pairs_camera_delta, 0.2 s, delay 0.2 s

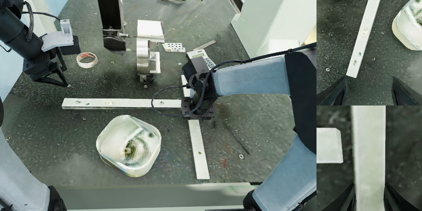R 120 35 673, -3 36 93, 100 0 4, 38. L -257 -83 522, 31 47 82, 32 76 -56, 60. Camera 553, 4 -64 -77

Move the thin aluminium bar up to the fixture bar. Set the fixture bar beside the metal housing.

R: position x=+0 y=+0 z=+0 grip=-38 | L: position x=-12 y=+11 z=+0 rotation rx=-3.4 ry=+0.5 rz=-1.2 grip=+1
